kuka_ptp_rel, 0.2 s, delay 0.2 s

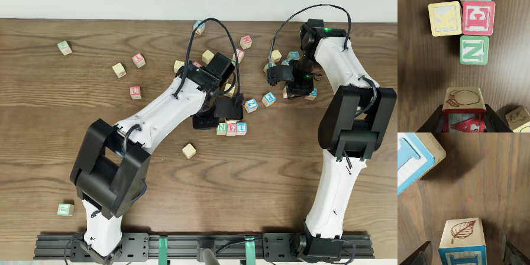R joints -4 140 117 -67 0 -90, 471 -279 29, 0 0 -100, 100 -5 0, 53. L joints -35 118 93 -56 6 53, 344 -8 83, 7 -16 -98, -100 -3 -7, 29. Camera 62 34 787, 32 -2 -95, 0 -100 2

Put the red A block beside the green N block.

R: GRIP(54.3)
L: PTP_REL {A1 -0.03, A2 0.07, A3 0.19, A4 -0.17, A5 -0.02, A6 0.06}
L: GRIP(19.0)
